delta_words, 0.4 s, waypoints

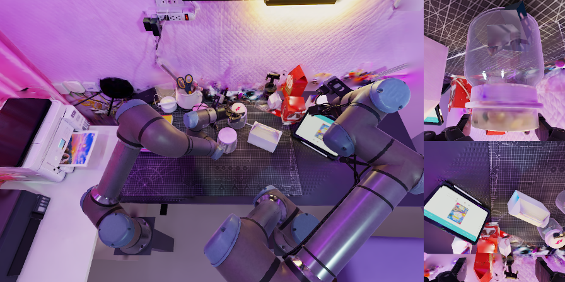R 389 654 467, 2 87 48, -100 1 3, 87. L 124 957 721, 82 33 47, -50 0 87, 81. Camera 1090, -2 88 48, 100 2 0

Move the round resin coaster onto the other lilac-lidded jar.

L up 14 tipaway 0 close 16
